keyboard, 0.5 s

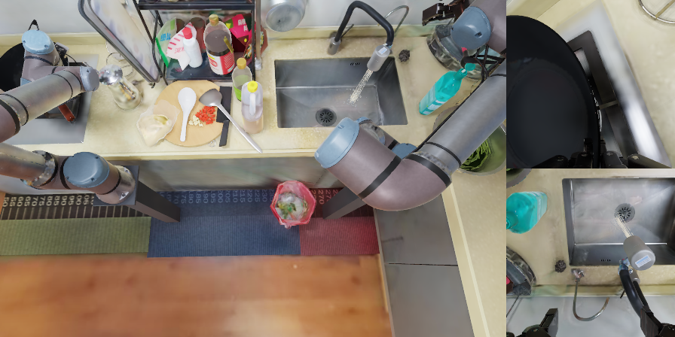R 543 667 672, 1 88 47, -100 1 -1, 88. L -782 972 674, -40 91 14, 85 42 -30, 7. Camera 1095, -1 95 31, 100 1 0

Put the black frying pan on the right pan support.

R> d35 f69 w42 k6 q1 j2 x5 L> f3 z38
